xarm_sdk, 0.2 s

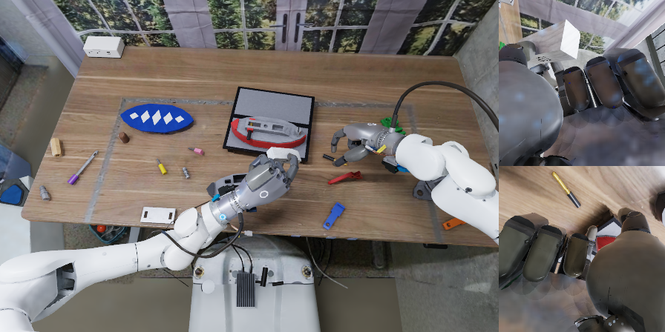R 488 -243 125, -18 25 -95, -96 16 23, 35, tips -69 -141 228, -68 -188 228, -31 -144 132, -12 -150 120, 3 -158 114. L 451 -90 188, 91 -30 -29, 9 -54 84, 22, tips -65 148 220, -64 180 221, -29 146 128, -12 151 120, 5 160 111. Camera 121 -9 855, 42 1 -91, 0 -100 -2
right.set_servo_cartesian([488.3, -242.5, 124.6, 166.5, 12.3, -102.5])
right.set_gripper_position(316)
right.move_thumb(-68.6, -141.5, 227.5)
right.move_index(-67.8, -188.4, 228.4)
right.move_middle(-31.1, -144.4, 131.6)
right.move_ring(-12.2, -150.1, 119.5)
right.move_little(2.7, -158.0, 114.4)
left.set_servo_cartesian([451.2, -90.2, 187.8, 108.8, -27.7, 63.0])
left.set_gripper_position(200)
left.move_thumb(-65.1, 148.4, 220.3)
left.move_index(-64.4, 180.0, 220.9)
left.move_middle(-29.2, 145.9, 128.5)
left.move_ring(-11.5, 151.3, 120.5)
left.move_little(4.6, 160.3, 111.3)

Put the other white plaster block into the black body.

right.set_servo_cartesian([504.8, -261.3, 89.4, 172.6, 5.8, -110.1])
right.set_gripper_position(301)
right.move_thumb(-68.9, -141.0, 227.6)
right.move_index(-67.5, -187.5, 228.3)
left.set_servo_cartesian([462.3, -97.0, 184.1, 117.3, -17.4, 66.2])
left.set_gripper_position(0)
